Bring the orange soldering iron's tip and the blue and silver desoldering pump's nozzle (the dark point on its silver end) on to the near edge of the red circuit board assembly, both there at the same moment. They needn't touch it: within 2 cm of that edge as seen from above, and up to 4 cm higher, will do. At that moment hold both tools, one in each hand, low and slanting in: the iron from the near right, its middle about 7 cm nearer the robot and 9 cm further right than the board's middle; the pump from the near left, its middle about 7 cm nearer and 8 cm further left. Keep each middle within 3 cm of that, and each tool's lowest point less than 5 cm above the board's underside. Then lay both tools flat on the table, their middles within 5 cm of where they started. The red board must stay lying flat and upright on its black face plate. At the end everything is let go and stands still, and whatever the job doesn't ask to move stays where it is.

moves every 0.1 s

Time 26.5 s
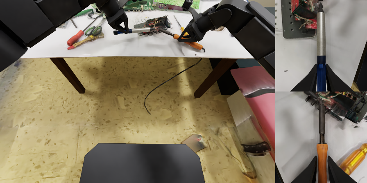C560 R546582368450580532553500585019e613548288 L490575371542590514533500405015e418529307

R500497502 L502501501
R500497501 L502500500
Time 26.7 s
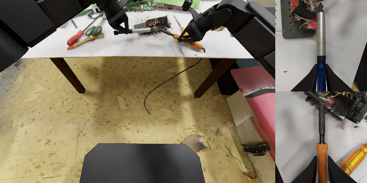C560 R546582368450580532553500585019e613548288 L490576371542590514533500405015e418529308

R499497502
R499497502
R499497501
R500498501
R499498501
R500498501
R499498501
R500498501
R501498500 L497497499501502499490
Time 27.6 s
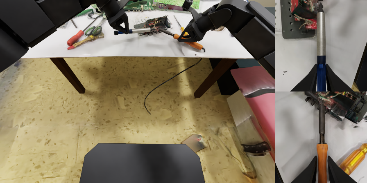C560 R546582368450580532553500585019e613548288 L490576371542590514532500405015e418529308

R502498499 L494493498501504498490
R505498496500499500490 L486489497501502497490
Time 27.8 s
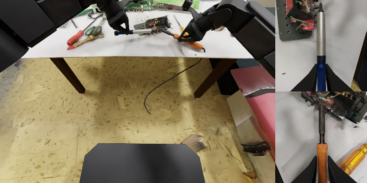C560 R546582368450580532553500585019e613548288 L491575370543589513528500404015e417529307

R509498494500498500490 L480484497502500496490
R513498492500497500490 L471481495503492495490
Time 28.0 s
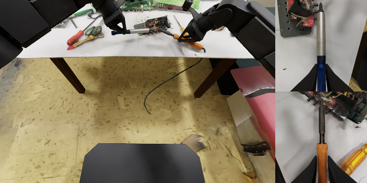C560 R546582367449580531552500586019e613548288 L488575369544589513528500404015e415529306

R518499491500497500490 L471478495503485494490
R520499491500498500490 L480482490503485495490
